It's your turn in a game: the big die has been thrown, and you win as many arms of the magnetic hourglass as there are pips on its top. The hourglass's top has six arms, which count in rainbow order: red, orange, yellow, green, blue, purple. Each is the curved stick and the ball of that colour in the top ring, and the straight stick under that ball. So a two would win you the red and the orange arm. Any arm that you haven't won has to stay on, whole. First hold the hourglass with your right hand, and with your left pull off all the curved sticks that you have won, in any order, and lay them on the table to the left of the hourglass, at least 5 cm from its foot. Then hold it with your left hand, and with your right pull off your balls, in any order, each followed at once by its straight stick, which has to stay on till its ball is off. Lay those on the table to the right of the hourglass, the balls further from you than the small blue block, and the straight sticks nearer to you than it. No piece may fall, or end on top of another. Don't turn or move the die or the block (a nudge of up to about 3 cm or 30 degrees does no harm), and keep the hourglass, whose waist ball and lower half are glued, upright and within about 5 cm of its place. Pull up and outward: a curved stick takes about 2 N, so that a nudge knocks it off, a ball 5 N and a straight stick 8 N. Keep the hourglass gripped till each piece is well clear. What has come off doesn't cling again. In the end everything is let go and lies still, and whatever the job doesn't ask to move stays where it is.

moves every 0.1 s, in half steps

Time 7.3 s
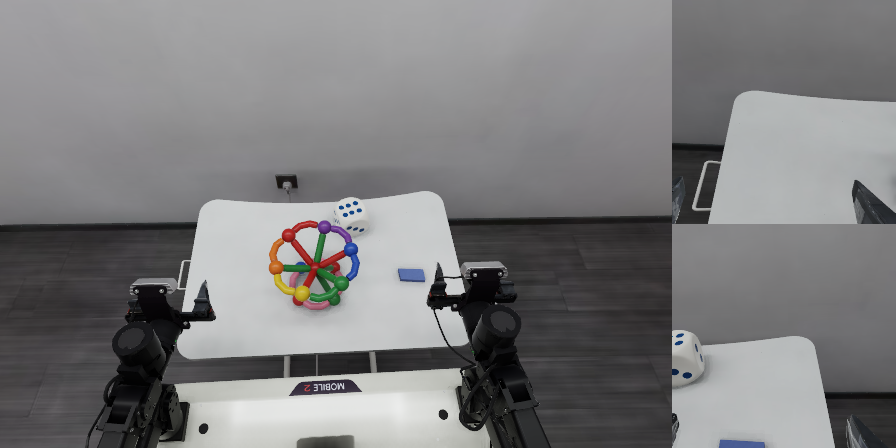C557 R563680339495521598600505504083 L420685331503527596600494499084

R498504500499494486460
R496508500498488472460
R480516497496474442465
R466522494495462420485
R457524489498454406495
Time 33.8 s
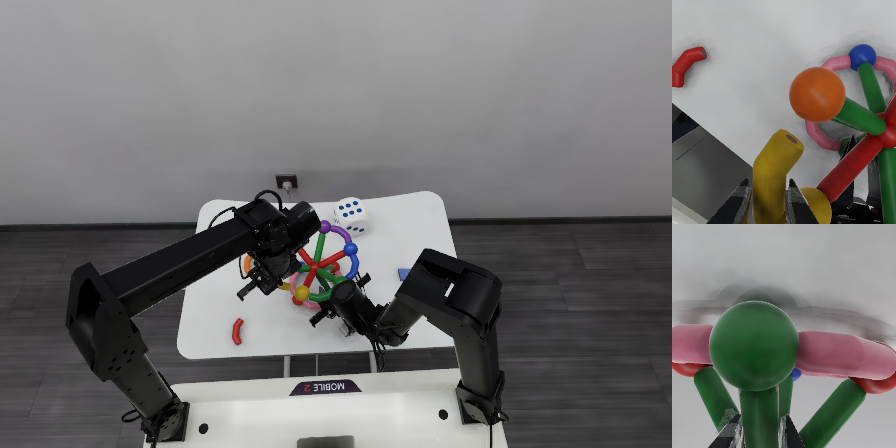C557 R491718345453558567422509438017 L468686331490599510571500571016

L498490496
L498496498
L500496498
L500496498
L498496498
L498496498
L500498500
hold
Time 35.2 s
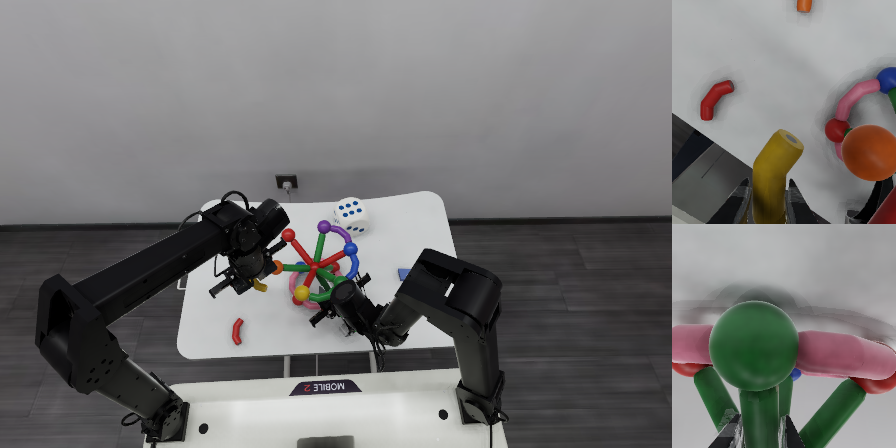C557 R491718345453558567422509438017 L452690332491599509578502562016

L390562529496572498490
L412582534498592496490
L433598538502604496490
L479614539506598496490
L511622539508586499490
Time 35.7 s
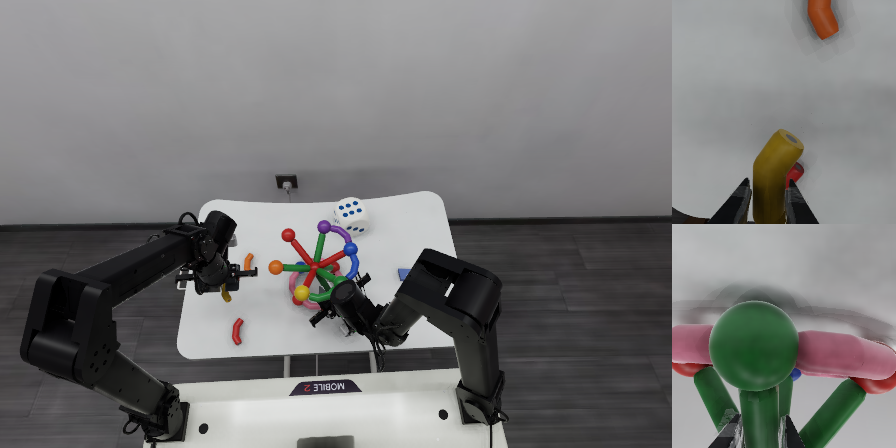C557 R491718345453558567422509438017 L434713337498600508600502502016

L526600534508556497490
L526576526508530497490
L519552517506514496490
L511544509504506496490
L506526506
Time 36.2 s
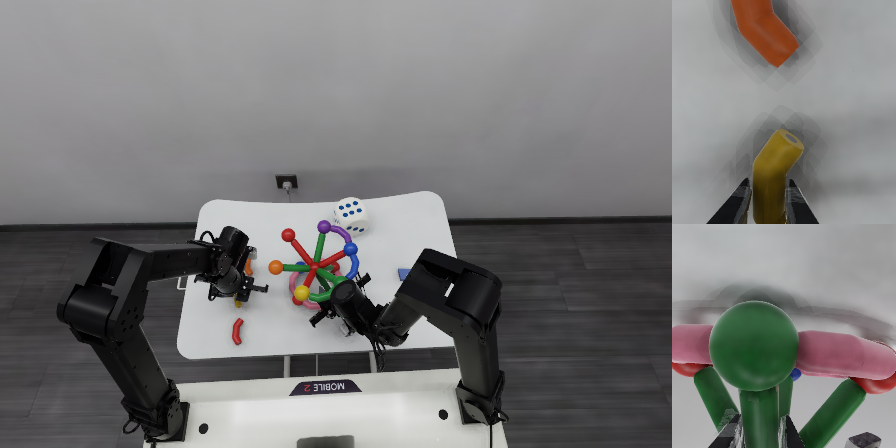C557 R491718345453558567422509438017 L437728341500599511598502482016

L504514504
L504506504500500498515
L504506502500500498515
L504504500500500498512
L502502502
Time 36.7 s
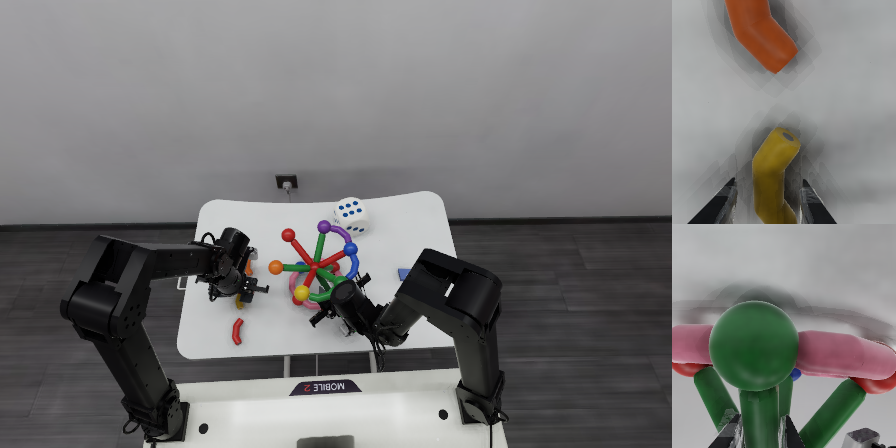C557 R491718345453558567422509438017 L438729341500599512598502482029

L502504500
L502504500
hold
hold
hold
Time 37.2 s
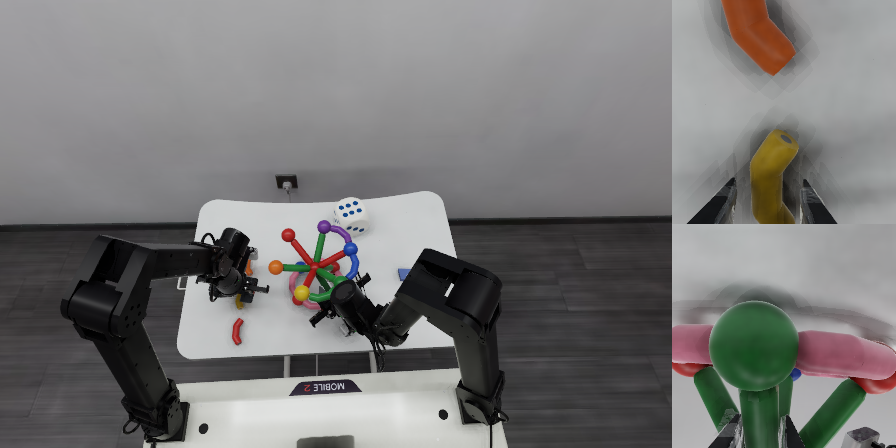C557 R491718345453558567422509438017 L438730341501599512598501482030

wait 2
L500484500
L500468500
L509430489506510500500
L518402477512520501500
L527388462524540506500
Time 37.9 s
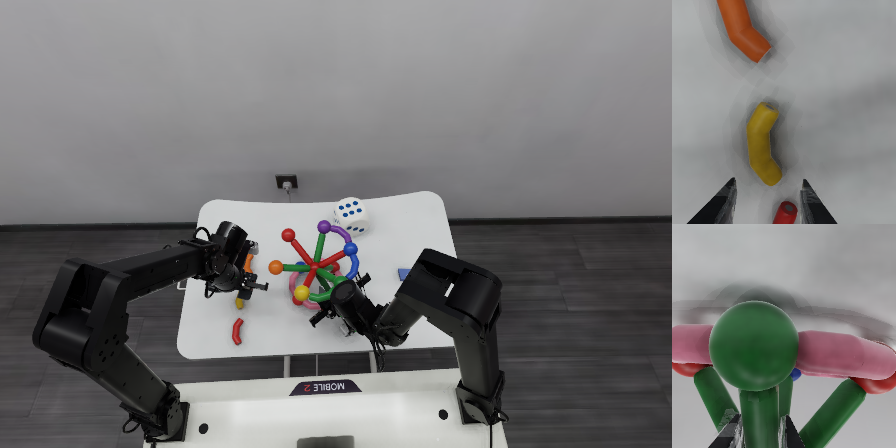C557 R491718345453558567422509438017 L441715339504598518596501474030

L529392452531554510500
L537400452543570513500
L543406457551578513500
L553420461561582514500
L562428468567584513500
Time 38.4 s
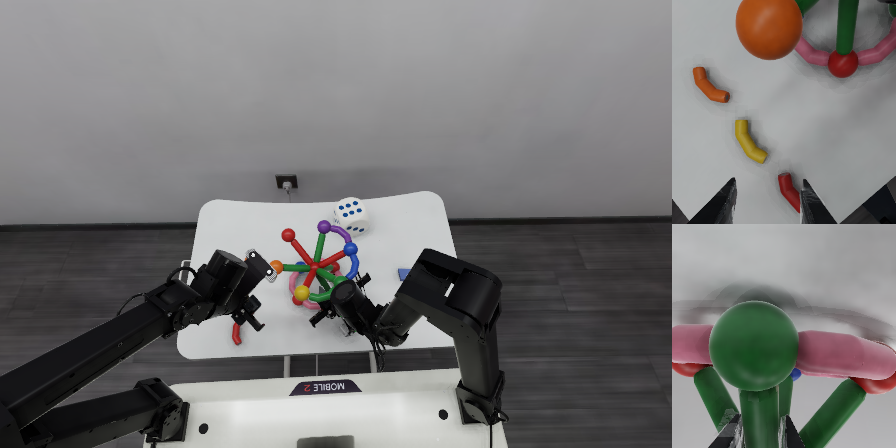C557 R491718345453558567422509438017 L452694328518585549565527429030

L578444473572582509500
L592450476576578505500
L598466480570564501500
L599472487564550496500
L597486492551536493500
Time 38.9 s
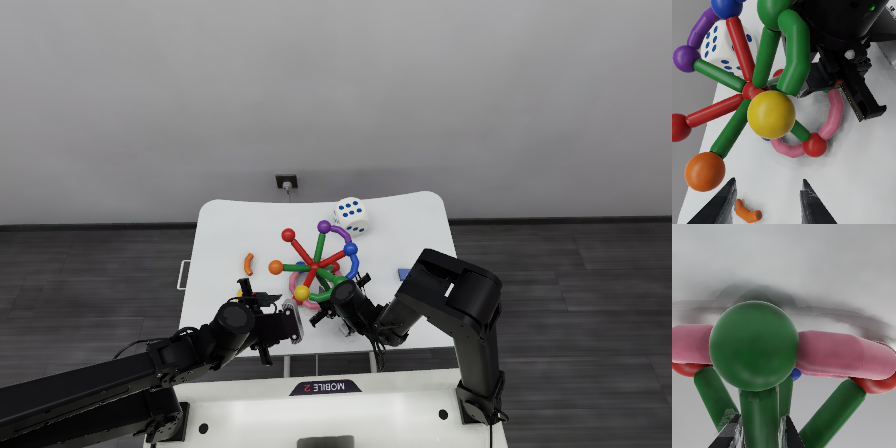C557 R491718345453558567422509438017 L473690321549557566520566428030

L596490496541526491500
L576490499529516490500
L556488502521508489500
L530484504513502493500
L512486505506500494500
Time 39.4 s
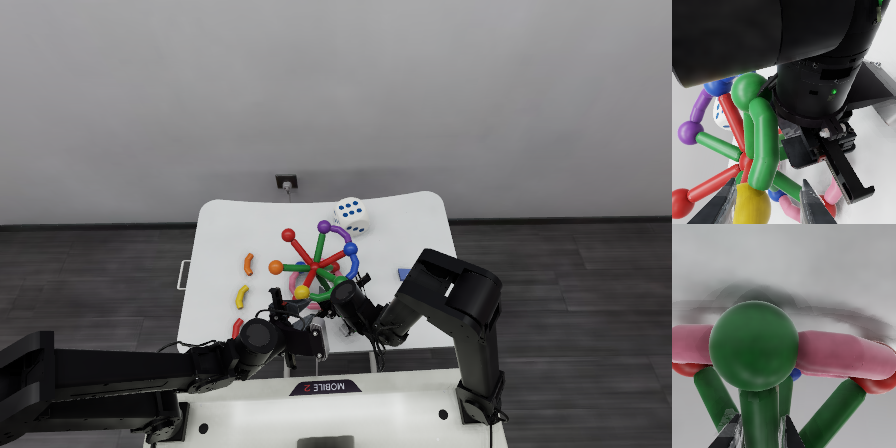C557 R491718345453558567422509438017 L486691320558545568514577437030

L504486504504498496500
L504488504
L504488502
L504488502
L504490502
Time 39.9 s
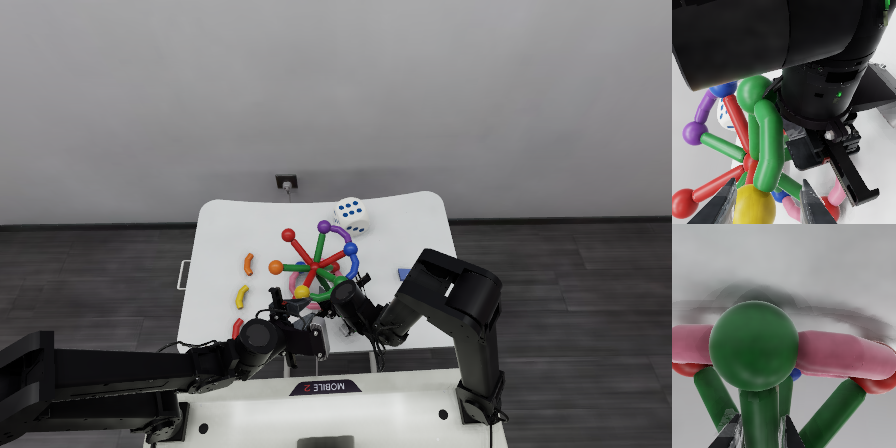C557 R491718345453558567422509438017 L486690320558544569514577438030

L502494502
L502496502
hold
hold
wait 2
L505506508
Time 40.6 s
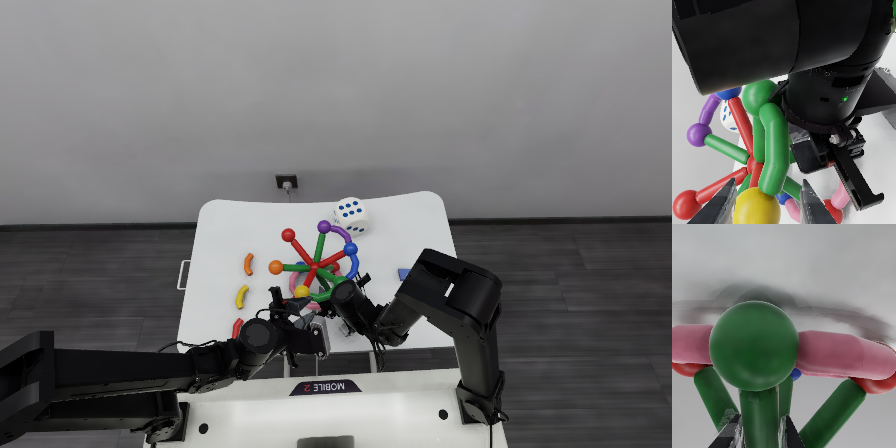C557 R491718345453558567422509438017 L486690321558543569515578439030

L513512515498500498500
L522516524
L528518528
L526514524
L523510520
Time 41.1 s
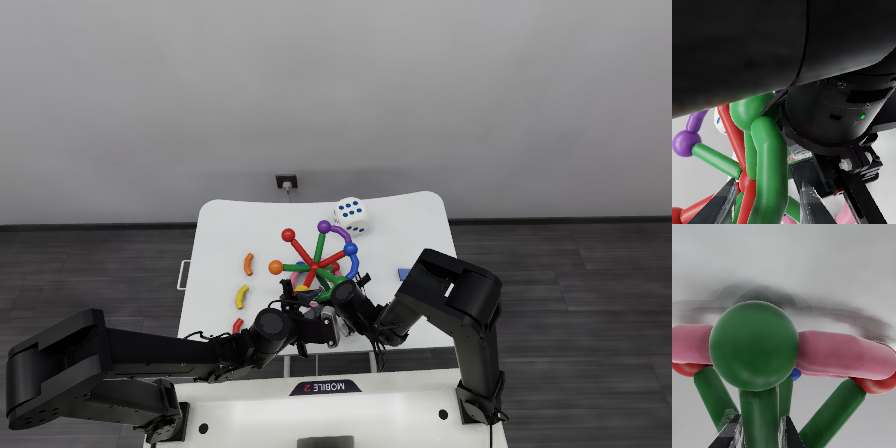C557 R491718345453558567422509438017 L491694327557544570516577439030

L515504513
L510502507
L504502500
hold
L500502498498502500470
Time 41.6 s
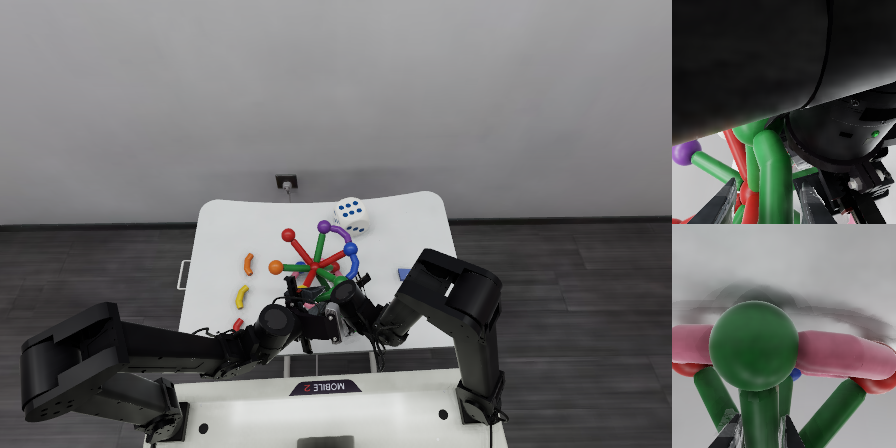C557 R491718345453558567422509438017 L492694328558543570517577439023

L500502498498502500470
L500502498498502500484
L500502500500500500484
L500502500500500500484
L500496496
L500492494
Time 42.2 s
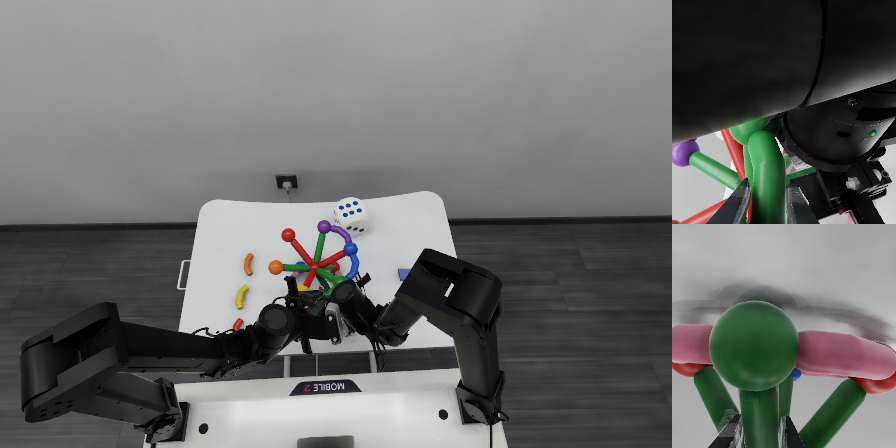C557 R491718345453558567422509438017 L492695328558543569516577438016

L503486492
L505478488
L502468500
L495464510
L493468514
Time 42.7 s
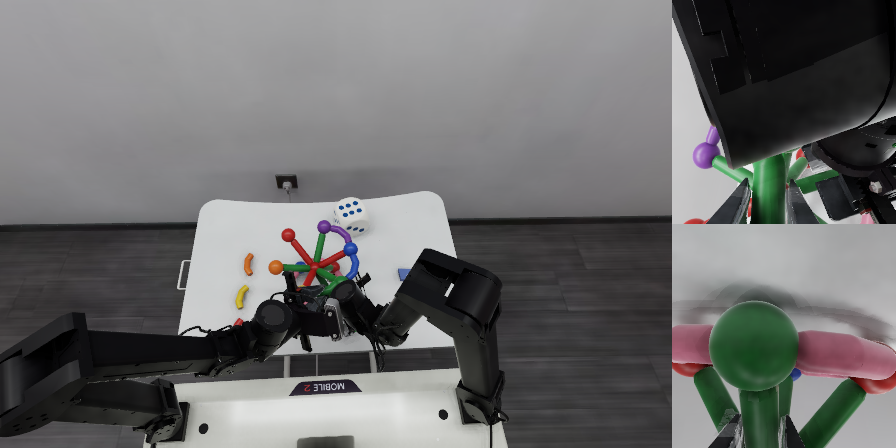C557 R491718345453558567422509438017 L492687328558542570518577439016

L495476512
L498490506
hold
hold
hold
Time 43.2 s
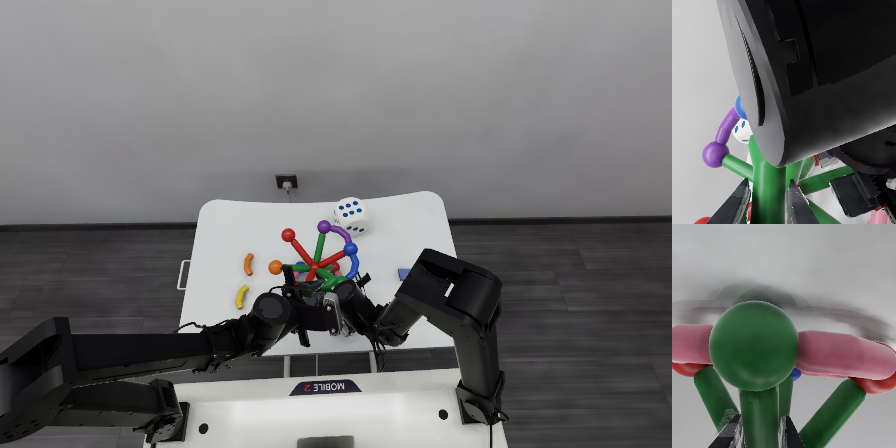C557 R491718345453558567422509438017 L492686329558543569517577438016

hold
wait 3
L486494505498498500490
L469490508496494498490
L431484515488482493490
L398486519479472489490
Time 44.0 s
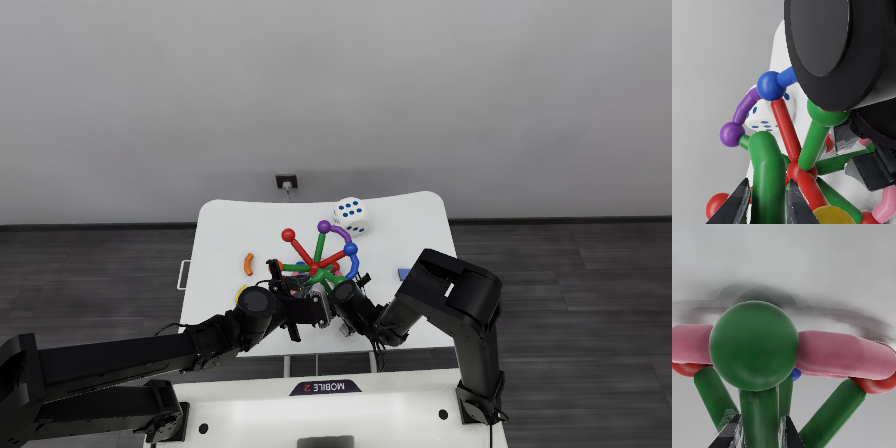C557 R491718345453558567422509438017 L483681332554543572524574437016

L372500526465452480490
L360518525456438471490
L360548523450424463490
L366568521451416455490
L376592520457412451490
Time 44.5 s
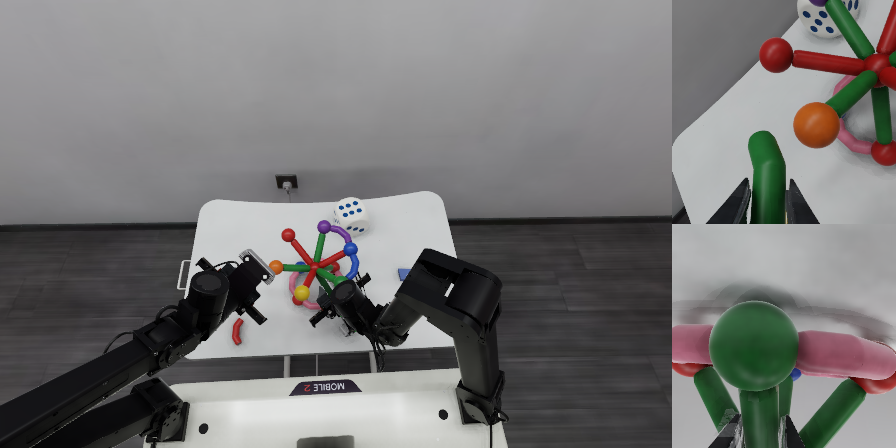C557 R491718345453558567422509438017 L451688338525557579575541447016

L387602518463412449490
L400610519473420454490
L412608520483428457490
L429596519492444465490
L441580520498458472490
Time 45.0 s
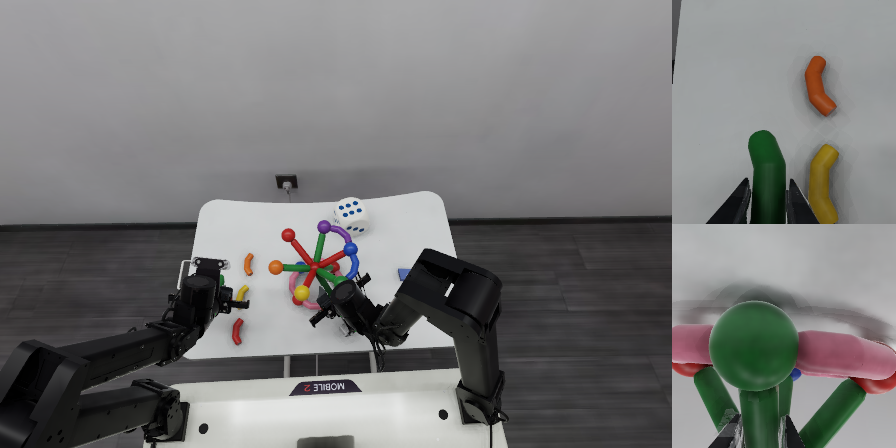C557 R491718345453558567422509438017 L428715341498569572600508495016

L459564517503474480490
L471556514505484488490
L485542511504492494490
L493532508506496496490
L498518504
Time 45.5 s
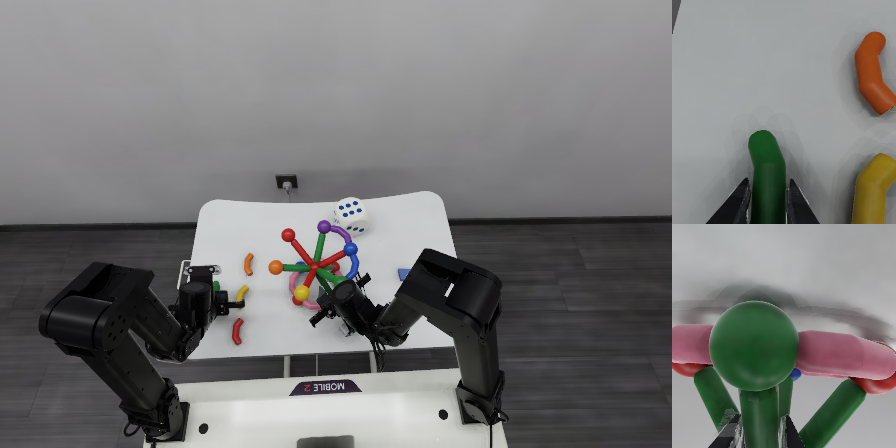C557 R491718345453558567422509438017 L423727343495569572600501505016

L500508502
L500502500502498500514
L498504496498500500514
L498504494498500500511
L498504494
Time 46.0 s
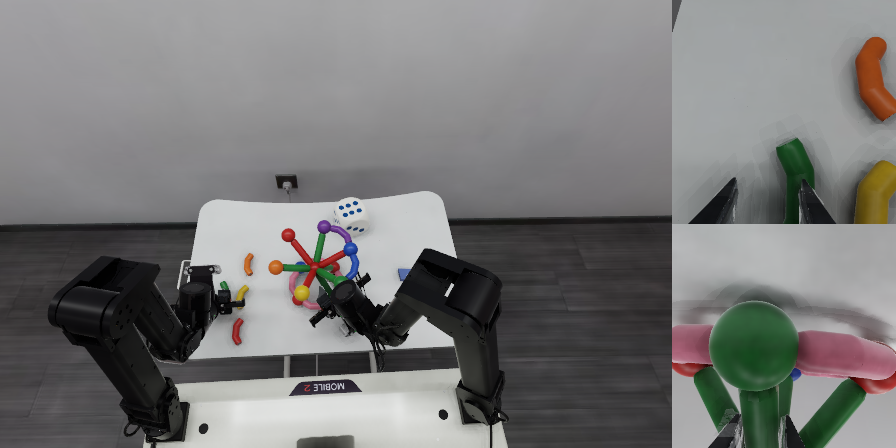C557 R491718345453558567422509438017 L423727344496568573600500506029

L498504494
L499504492
L500504494
L500502496
hold
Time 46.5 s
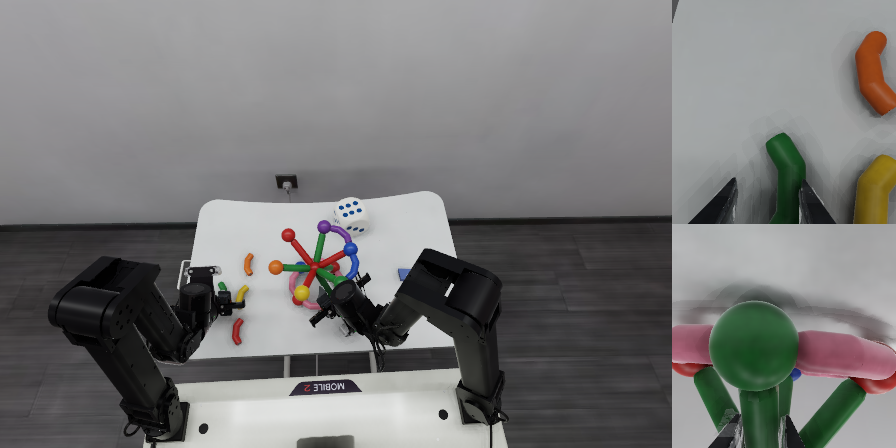C557 R491718345453558567422509438017 L423728343496569573600500505029

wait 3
L500488500
L500474500
L506456498
L510448497
L526446496492502497500
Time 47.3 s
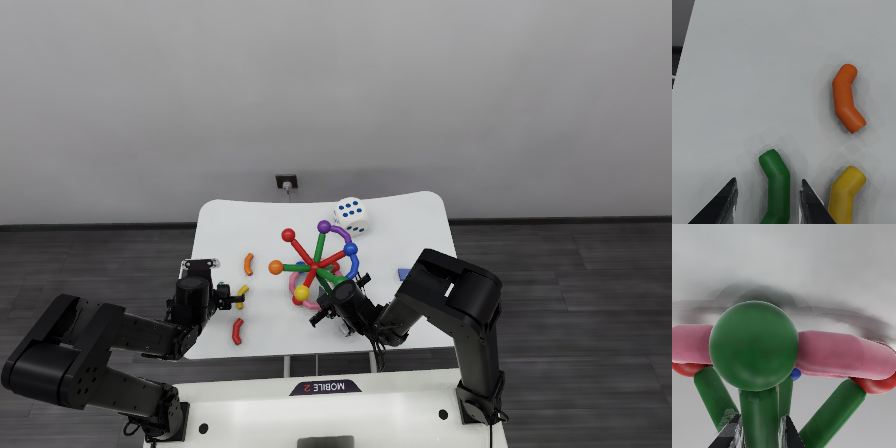C557 R491718345453558567422509438017 L426717344498567574600499504029

L539448493488504497500
L553442490482506495500
L557436490480508495500
L565424490476510494500
L569420489474512492500
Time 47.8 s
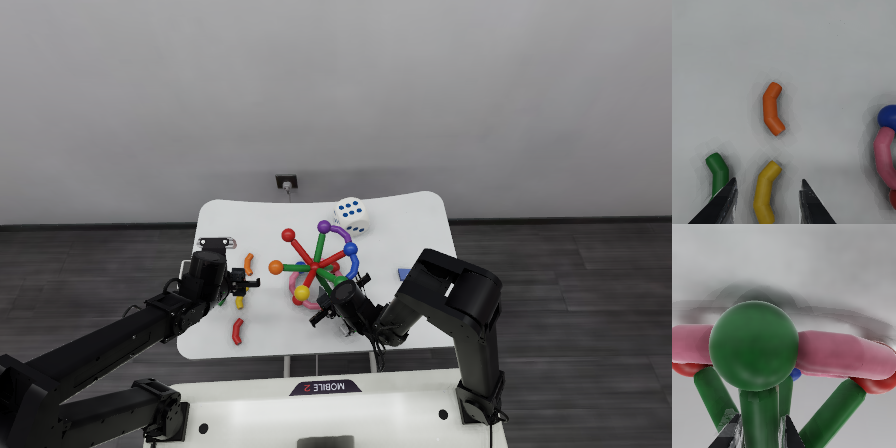C557 R491718345453558567422509438017 L441699344508575566600494495029

L575422487470514492500
L579428485466516492500
L583438488464518494500
L587446488464518496500
L591460486466516498500
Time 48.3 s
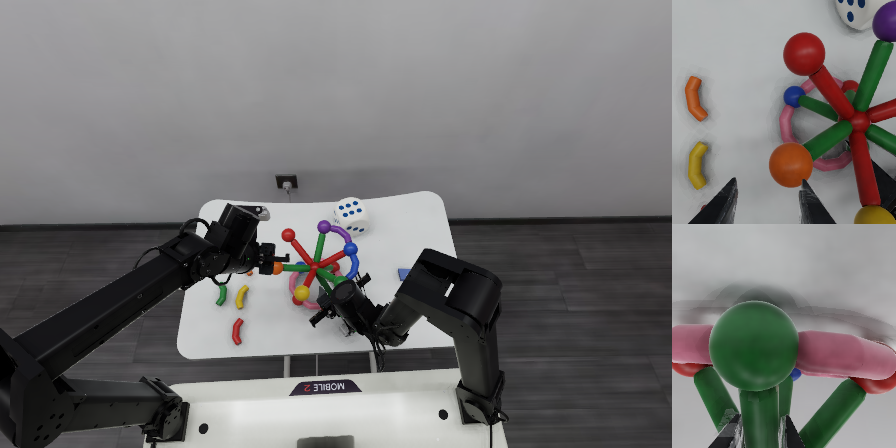C557 R491718345453558567422509438017 L462682344520587544598485484029

L595468486466516500500
L599482489466514502500
L601490489468512504500
L605504487472512506500
L607512489474510506500
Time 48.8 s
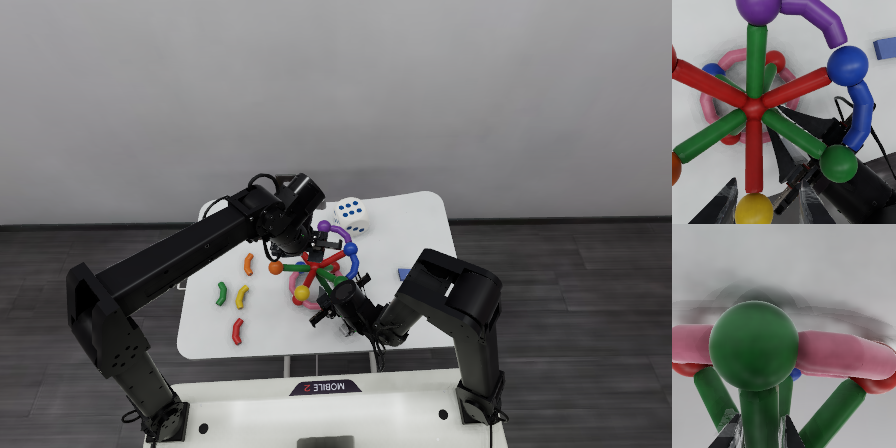C557 R491718345453558567422509438017 L488678343523595520595482476029

L605522491478508507500
L599526493482504505500
L571522493488502505500
L545514493494500504500
L516504497
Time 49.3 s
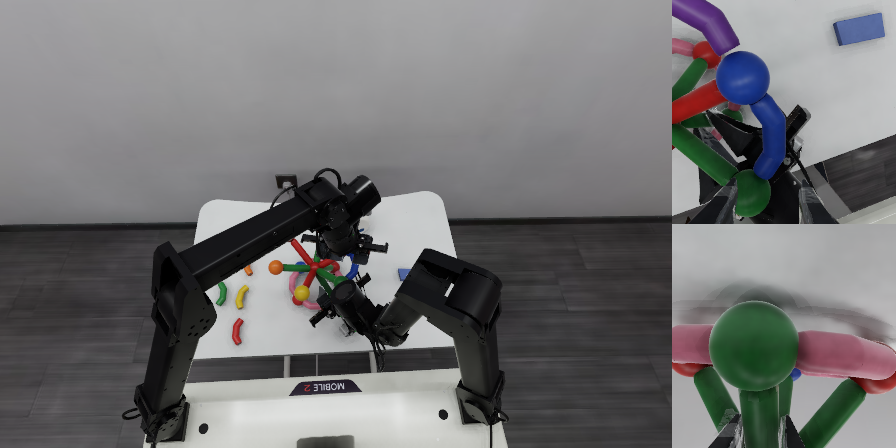C557 R491718345453558567422509438017 L507683342520598509595483474029

hold
hold
hold
hold
hold
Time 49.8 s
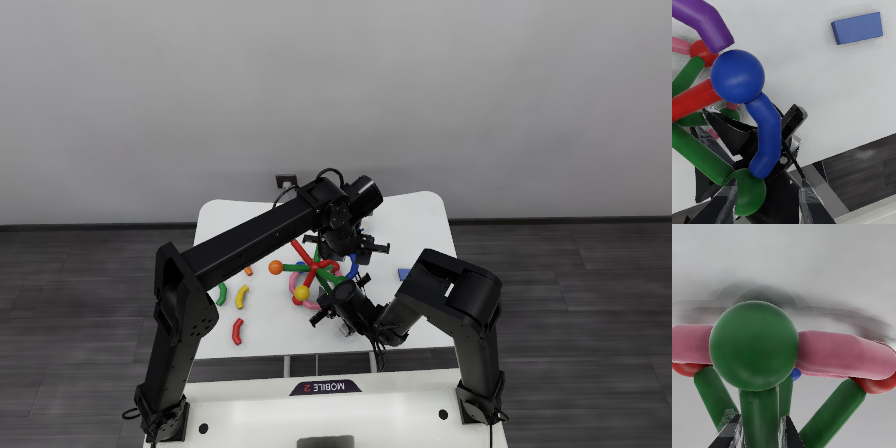C557 R491718345453558567422509438017 L507683342520598509595483474029

L502514502
L504528504
L510544507
L511550511502500498500
L511544509
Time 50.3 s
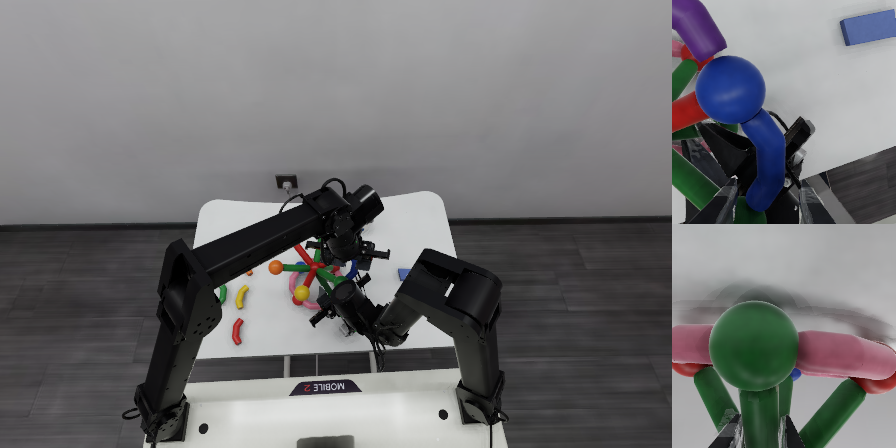C557 R491718345453558567422509438017 L508691342519598508595483474029

L511534509
L510520507
L506512504
L504506502
L502504500
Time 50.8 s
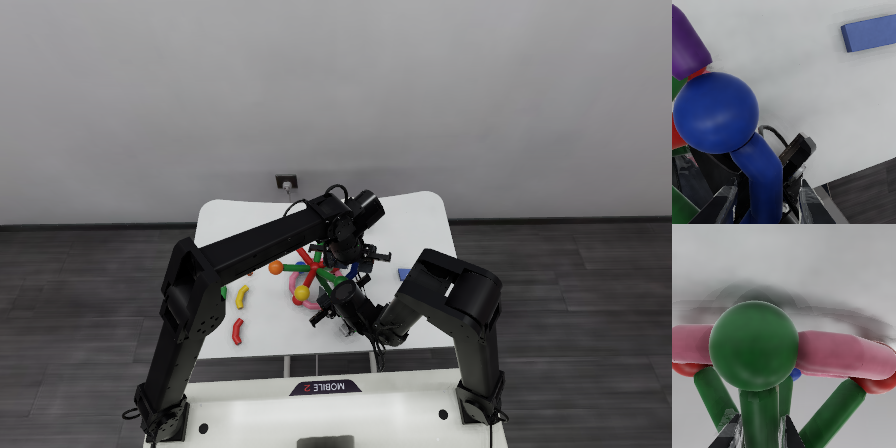C557 R491718345453558567422509438017 L509695343520597509595483474029

L500502500500500500471
L502502500500500498471
L502500500500500498484
L500500500500500500484
L500500500502500500484
